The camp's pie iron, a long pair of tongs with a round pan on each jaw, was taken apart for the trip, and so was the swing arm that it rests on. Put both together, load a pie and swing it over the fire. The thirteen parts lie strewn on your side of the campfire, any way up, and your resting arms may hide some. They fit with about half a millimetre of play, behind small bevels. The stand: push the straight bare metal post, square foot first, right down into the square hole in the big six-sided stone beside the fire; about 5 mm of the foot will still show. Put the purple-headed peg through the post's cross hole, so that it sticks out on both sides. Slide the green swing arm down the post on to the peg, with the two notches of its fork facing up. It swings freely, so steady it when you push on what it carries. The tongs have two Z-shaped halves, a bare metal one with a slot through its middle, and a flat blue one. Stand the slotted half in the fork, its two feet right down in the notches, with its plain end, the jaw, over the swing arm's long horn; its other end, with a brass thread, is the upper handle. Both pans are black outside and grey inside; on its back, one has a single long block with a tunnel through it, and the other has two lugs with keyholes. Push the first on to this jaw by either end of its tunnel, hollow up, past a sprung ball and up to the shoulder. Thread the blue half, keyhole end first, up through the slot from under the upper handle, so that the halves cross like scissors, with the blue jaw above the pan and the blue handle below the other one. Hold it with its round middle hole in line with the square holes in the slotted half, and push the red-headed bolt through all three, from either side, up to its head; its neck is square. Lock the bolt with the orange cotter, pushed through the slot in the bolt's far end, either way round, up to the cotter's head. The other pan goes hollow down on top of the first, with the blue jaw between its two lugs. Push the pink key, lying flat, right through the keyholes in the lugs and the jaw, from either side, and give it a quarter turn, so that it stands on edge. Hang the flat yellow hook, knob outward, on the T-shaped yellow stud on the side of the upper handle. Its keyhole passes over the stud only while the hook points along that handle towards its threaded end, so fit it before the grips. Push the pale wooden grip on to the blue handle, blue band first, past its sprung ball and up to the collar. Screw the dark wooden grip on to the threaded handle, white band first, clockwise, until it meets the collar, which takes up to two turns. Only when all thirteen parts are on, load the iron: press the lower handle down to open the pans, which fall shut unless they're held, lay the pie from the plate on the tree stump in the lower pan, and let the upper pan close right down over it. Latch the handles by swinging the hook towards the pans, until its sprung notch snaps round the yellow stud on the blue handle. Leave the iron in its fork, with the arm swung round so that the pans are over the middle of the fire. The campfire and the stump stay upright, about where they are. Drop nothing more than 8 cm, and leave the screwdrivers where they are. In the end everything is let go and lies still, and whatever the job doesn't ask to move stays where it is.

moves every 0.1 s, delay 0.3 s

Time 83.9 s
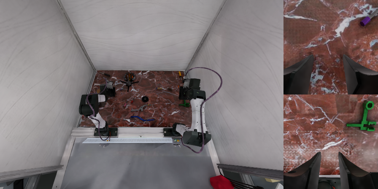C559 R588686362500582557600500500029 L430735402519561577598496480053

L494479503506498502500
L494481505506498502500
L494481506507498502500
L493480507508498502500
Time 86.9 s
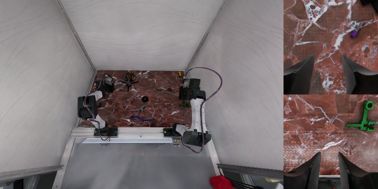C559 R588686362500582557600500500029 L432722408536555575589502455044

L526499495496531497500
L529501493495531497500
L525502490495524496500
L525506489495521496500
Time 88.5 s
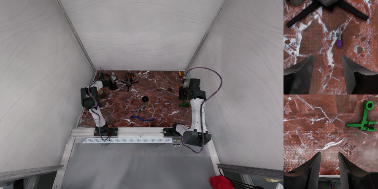C559 R588686362500582557600500500029 L441724414568558545552505415044

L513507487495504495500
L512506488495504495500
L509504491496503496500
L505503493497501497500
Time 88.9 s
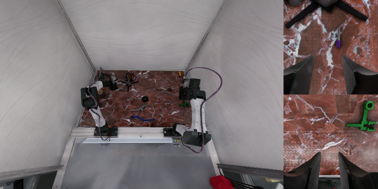C559 R588686362500582557600500500029 L442724413569558544551504414044

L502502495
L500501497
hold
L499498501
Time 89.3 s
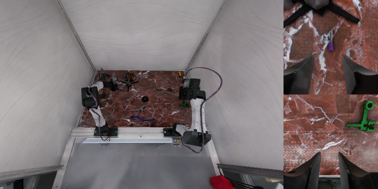C559 R588686362500582557600500500029 L445726411572556540549500413044

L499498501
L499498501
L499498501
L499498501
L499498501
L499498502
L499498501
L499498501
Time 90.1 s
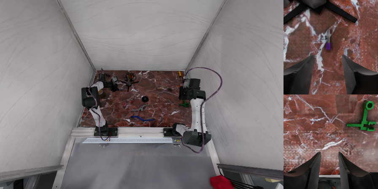C559 R588686362500582557600500500029 L445726411573556540549499413044

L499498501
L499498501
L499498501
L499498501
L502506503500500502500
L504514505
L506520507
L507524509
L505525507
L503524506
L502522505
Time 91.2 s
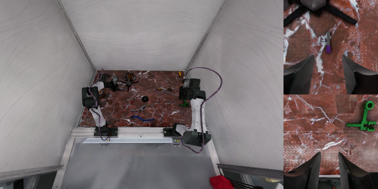C559 R588686362500582557600500500029 L447727411573556540548499412044

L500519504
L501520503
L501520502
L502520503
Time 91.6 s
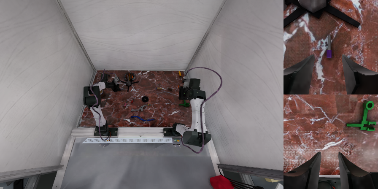C559 R588686362500582557600500500029 L449730413573556540548499412044

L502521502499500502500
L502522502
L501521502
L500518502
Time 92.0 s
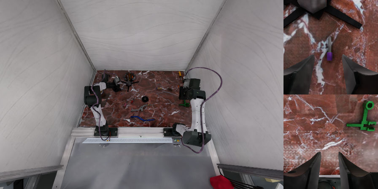C559 R588686362500582557600500500029 L450732414573555540548500412044

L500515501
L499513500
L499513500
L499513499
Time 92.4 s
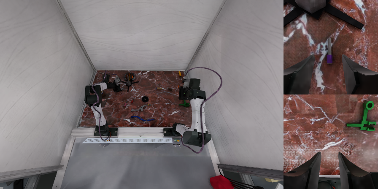C559 R588686362500582557600500500029 L450734414573555539547500412044

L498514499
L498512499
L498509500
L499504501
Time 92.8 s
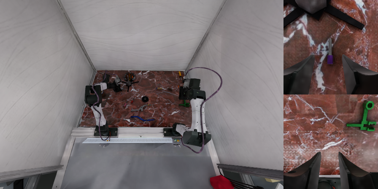C559 R588686362500582557600500500029 L451735414573556540548500412044

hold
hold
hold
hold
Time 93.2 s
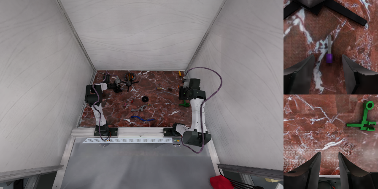C559 R588686362500582557600500500029 L450738414572557539548499412044

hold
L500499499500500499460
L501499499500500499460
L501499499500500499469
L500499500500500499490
